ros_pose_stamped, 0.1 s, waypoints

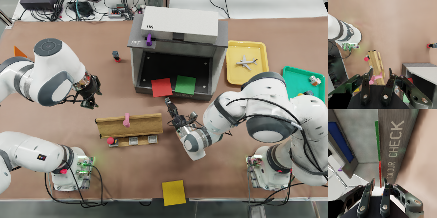R 309 7 90, 88 47 0, 0 0 -100, 31. L 230 315 309, -1 0 -100, 99 -15 -1, 52. Camera -88 16 1042, 35 1 -94, 0 -100 -1
right_pose: {position: {x: 0.3088, y: 0.0074, z: 0.0900}, orientation: {x: -0.607, y: 0.364, z: -0.367, w: 0.604}}
right_gripper: {position: 0.0305}
left_pose: {position: {x: 0.2300, y: 0.3146, z: 0.3088}, orientation: {x: -0.757, y: -0.653, z: 0.004, w: 0.003}}
left_gripper: {position: 0.0516}

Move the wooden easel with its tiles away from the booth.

right_pose: {position: {x: 0.3093, y: 0.0070, z: 0.0899}, orientation: {x: -0.606, y: 0.364, z: -0.366, w: 0.606}}
right_gripper: {position: 0.0307}
left_pose: {position: {x: 0.1988, y: 0.2769, z: 0.3156}, orientation: {x: -0.725, y: -0.689, z: -0.002, w: 0.003}}
left_gripper: {position: 0.0518}
